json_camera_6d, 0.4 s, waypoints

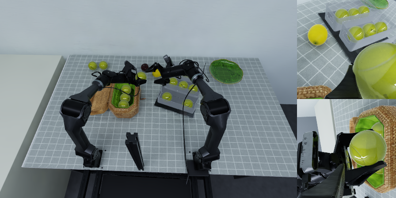R 21 -131 886, -83 11 54, 50 55 66, 91. L -42 -122 933, 78 -5 62, 55 53 -65, 60. Camera 934, -1 -52 -86
{"right": {"position": [0.021, -0.131, 0.886], "rotation": [0.223, -0.827, 0.516, 0.504, 0.551, 0.665], "gripper": 0.091}, "left": {"position": [-0.042, -0.122, 0.933], "rotation": [0.300, -0.847, -0.439, 0.550, 0.529, -0.646], "gripper": 0.060}}

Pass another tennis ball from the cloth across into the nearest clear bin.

{"right": {"position": [-0.049, -0.130, 0.927], "rotation": [0.220, -0.826, 0.519, 0.503, 0.552, 0.665], "gripper": 0.092}, "left": {"position": [-0.042, -0.122, 0.933], "rotation": [0.301, -0.847, -0.438, 0.549, 0.530, -0.646], "gripper": 0.030}}
